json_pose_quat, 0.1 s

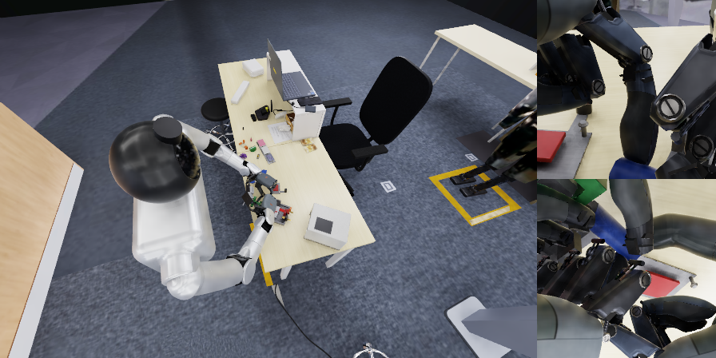R 300 61 48, -39 46 -80, 65 75 11, 12, tips 22 91 50, 6 134 127, -22 87 78, -43 102 82, -63 120 75. L 365 84 41, -1 -54 -84, -68 62 -39, 11, tips 20 -60 64, 13 -124 131, -18 -101 59, -38 -117 63, -56 -130 67. Camera 177 -462 1081, 19 52 -83, 94 -34 0
{"right": {"position": [0.300, 0.061, 0.048], "rotation": [0.273, -0.316, -0.894, -0.160], "gripper": 0.012, "thumb": [0.022, 0.091, 0.050], "index": [0.006, 0.134, 0.127], "middle": [-0.022, 0.087, 0.078], "ring": [-0.043, 0.102, 0.082], "little": [-0.063, 0.120, 0.075]}, "left": {"position": [0.365, 0.084, 0.041], "rotation": [0.108, 0.350, -0.893, 0.262], "gripper": 0.011, "thumb": [0.020, -0.060, 0.064], "index": [0.013, -0.124, 0.131], "middle": [-0.018, -0.101, 0.059], "ring": [-0.038, -0.117, 0.063], "little": [-0.056, -0.130, 0.067]}}

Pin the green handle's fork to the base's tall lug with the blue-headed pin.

{"right": {"gripper": 0.000, "thumb": [0.022, 0.090, 0.050]}, "left": {"position": [0.362, 0.081, 0.041], "rotation": [0.109, 0.350, -0.892, 0.264], "gripper": 0.000, "index": [0.013, -0.125, 0.131]}}
